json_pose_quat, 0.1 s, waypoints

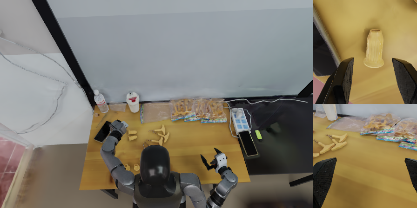R 170 -277 181, 89 38 -26, 39 -92 -2, 82. L 332 261 61, 4 18 -98, -66 -74 -16, 45. Camera -163 -10 1152, 57 1 -82, -2 -100 -2
{"right": {"position": [0.170, -0.277, 0.181], "rotation": [0.128, -0.780, -0.152, -0.594], "gripper": 0.082}, "left": {"position": [0.332, 0.261, 0.061], "rotation": [0.090, -0.932, 0.351, 0.010], "gripper": 0.045}}

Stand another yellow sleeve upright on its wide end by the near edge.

{"left": {"position": [0.334, 0.265, 0.033], "rotation": [0.087, -0.933, 0.349, 0.004], "gripper": 0.046}}
